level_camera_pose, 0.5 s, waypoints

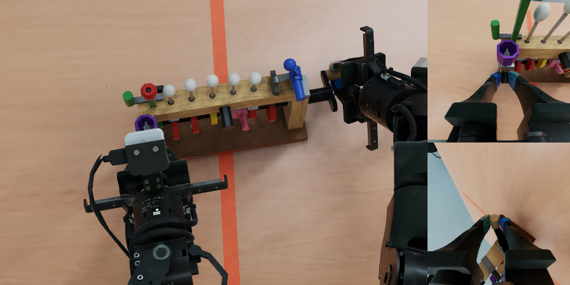R 169 864 367, -38 69 62, 15 70 -70, 13. L -77 822 242, -15 56 81, 98 0 18, 12. Camera 918, 0 95 30, 100 0 0
R542716342462569562515570430013 L481706311485556581598500518012

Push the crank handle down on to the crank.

R542719340463568563513571431000 L481706311485556581598500518000
